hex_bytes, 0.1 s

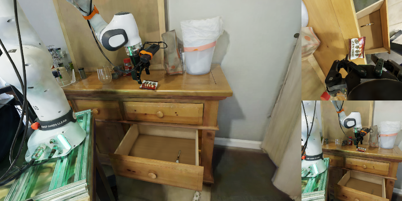R -69 289 801, 13 96 24, -51 27 -82, 87. Camera 354, -5 47 88, 99 11 0

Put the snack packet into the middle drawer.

8028018048017FC7F3015
